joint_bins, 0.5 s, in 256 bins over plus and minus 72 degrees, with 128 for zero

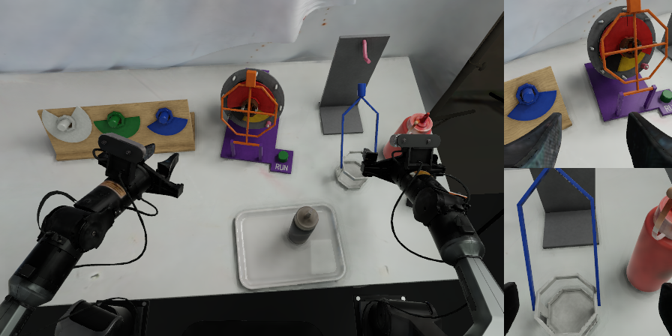R joints -3 68 -35 16 13 -17, 331 -316 191, 77 0 -64, -4 -100 -4, 99. L joints -22 59 -43 -12 20 12, 298 166 278, 78 -36 -51, -42 -91 0, 45. Camera -5 -8 871, 42 0 -91, -2 -100 -1

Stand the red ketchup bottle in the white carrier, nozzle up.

122 134 132 126 111 127 253 128 128 128 128 128 128 118
